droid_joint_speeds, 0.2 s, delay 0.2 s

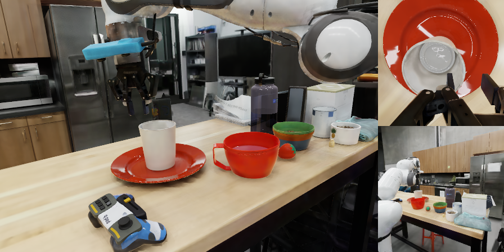R joints 26 50 9 -31 -8 78 81, 641 357 161, -6 -4 -100, 77 64 -7, 42. Camera 35 615 298, 79 -55 -28, -58 -81 -5

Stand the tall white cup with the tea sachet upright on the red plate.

[0.01, 0.06, 0.01, 0.12, -0.02, -0.05, 0.00, 0.52]
